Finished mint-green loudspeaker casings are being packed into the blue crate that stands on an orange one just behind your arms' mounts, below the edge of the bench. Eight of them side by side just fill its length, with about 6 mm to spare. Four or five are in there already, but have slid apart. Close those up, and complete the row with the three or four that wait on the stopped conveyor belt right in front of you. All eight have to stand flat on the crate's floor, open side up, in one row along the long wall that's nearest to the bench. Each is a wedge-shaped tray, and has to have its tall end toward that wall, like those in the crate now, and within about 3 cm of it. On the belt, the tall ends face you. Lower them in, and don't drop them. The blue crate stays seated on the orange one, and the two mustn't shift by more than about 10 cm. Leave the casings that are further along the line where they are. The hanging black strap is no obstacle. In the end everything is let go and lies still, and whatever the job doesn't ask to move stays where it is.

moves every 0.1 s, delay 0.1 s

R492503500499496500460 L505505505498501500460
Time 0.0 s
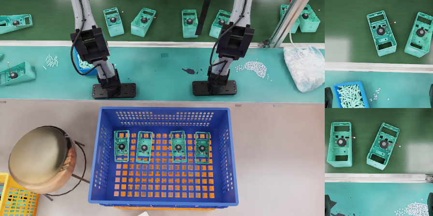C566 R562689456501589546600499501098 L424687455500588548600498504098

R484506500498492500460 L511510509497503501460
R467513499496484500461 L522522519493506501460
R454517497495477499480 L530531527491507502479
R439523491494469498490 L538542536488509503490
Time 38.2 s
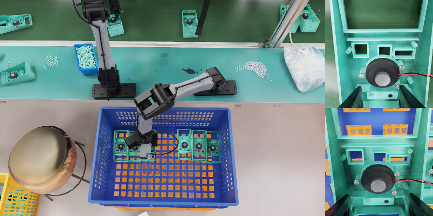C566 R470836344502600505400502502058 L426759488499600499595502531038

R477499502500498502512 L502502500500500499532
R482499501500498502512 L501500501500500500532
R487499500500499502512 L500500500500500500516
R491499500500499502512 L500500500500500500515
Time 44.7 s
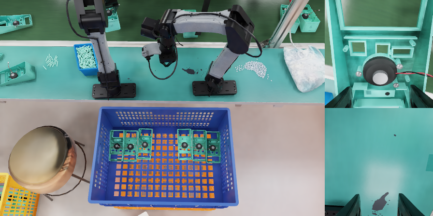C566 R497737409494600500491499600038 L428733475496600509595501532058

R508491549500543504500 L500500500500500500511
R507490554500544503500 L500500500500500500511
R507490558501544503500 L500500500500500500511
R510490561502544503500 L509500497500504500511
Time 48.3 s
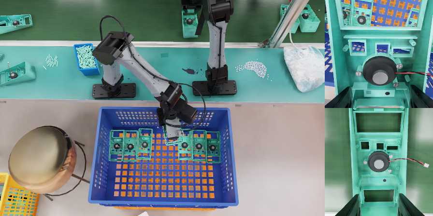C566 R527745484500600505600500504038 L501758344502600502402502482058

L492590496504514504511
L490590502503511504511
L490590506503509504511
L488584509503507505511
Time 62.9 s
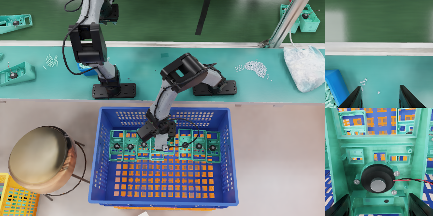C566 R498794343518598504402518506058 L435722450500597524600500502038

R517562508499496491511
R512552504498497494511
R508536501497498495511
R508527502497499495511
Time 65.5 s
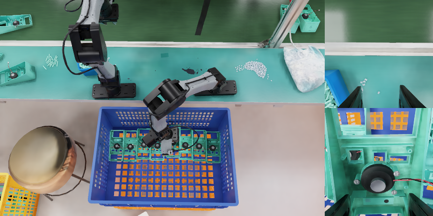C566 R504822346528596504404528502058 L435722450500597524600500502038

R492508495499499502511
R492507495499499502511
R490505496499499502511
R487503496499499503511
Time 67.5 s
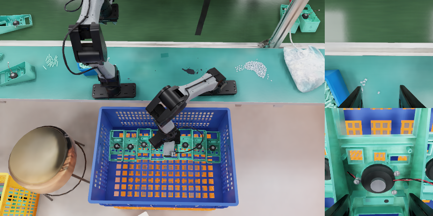C566 R502831344508600501400508500058 L435722450500597524600500502038

R500508501503501507511
R500508502503501506511
R500508502503501504511
R500508502503501503511
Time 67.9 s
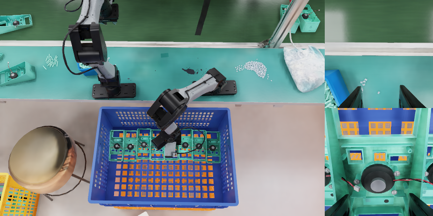C566 R503834344503600501400503500058 L435722450500597524600500502038

R499507501502501503511
R498507499502501503511
R497508498502501502511
R497508497501501502511
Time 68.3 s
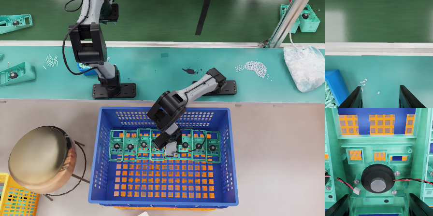C566 R503836346502600503400502500058 L435722450500597524600500502038

R497505497501501502511
R497503497501501502511
R497502497501501502479
R497502496501501502479
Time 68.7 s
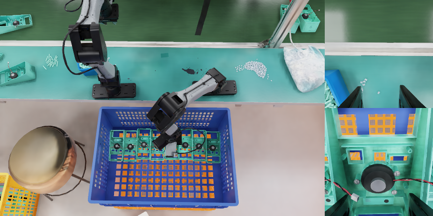C566 R503837346502600504400502501055 L435722450500597524600500502038

R497501496501501502486
R496501496
R497500498
R500500500500500500500
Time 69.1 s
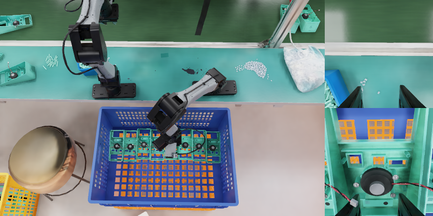C566 R503838345502600503400502501039 L435722450500597524600500502038

R500500500
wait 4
R500495500
R500490500
R500476498
R497463496498500501500
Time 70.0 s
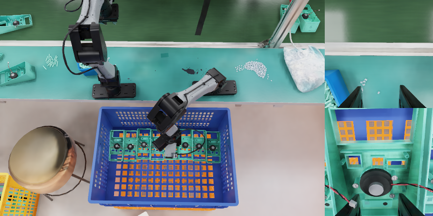C566 R503837345502600504400502501039 L435722450500597524600500502038

R493445489495500503500
R490435485493500503500
R490427483491500503500
R493423482490500502500
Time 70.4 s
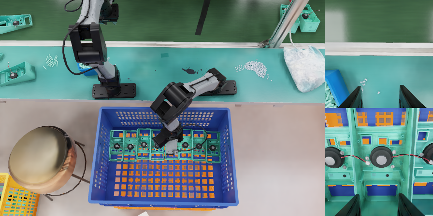C566 R504821345503600504400503501039 L435722450500597524600500502038

R495421482489500502540
R496421481488500502540
R497430482488500502539
R498438483488500501521
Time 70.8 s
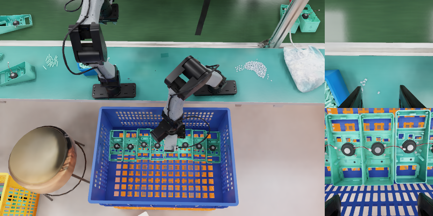C566 R502797342501600497400501501083 L435722450500597524600500502038

R501454487490500500510
R501464489492500500500
R499478492493500500500
R498485492494500501500
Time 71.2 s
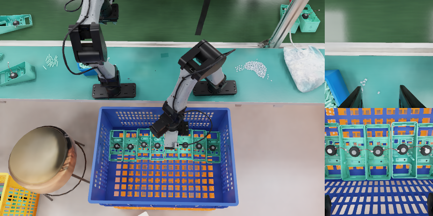C566 R503784340501600492400501501098 L435722450500597524600500502038

R497489492495500501500
R497490493495500501500
R497490493495500501500
R497490493495500501500
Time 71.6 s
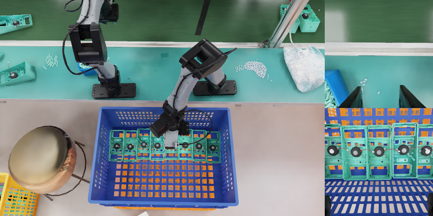C566 R503783339501600491400502501098 L435722450500597524600500502038

R498492495496500501500
R499496497
hold
hold
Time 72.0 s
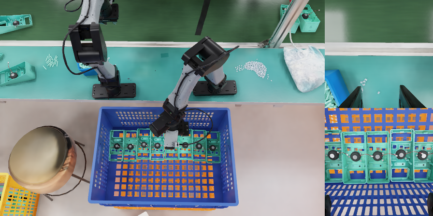C566 R502781337500599487400501501098 L435722450500597524600500502038

hold
hold
hold
hold
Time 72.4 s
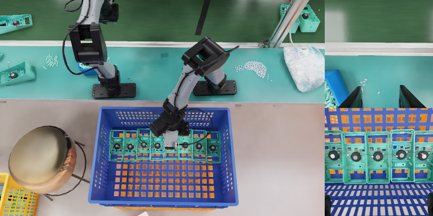C566 R503781337501599487400501501098 L435722450500597524600500502038

hold
hold
hold
hold
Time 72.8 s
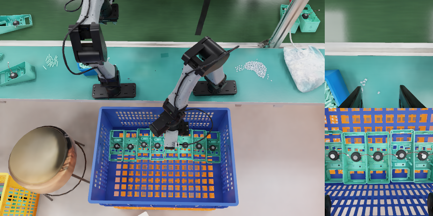C566 R503781337501599487400501501098 L435722450500597524600500502038

hold
hold
hold
hold
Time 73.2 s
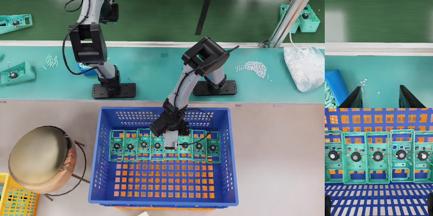C566 R503781337501599487400501501098 L435722450500597524600500502038

done
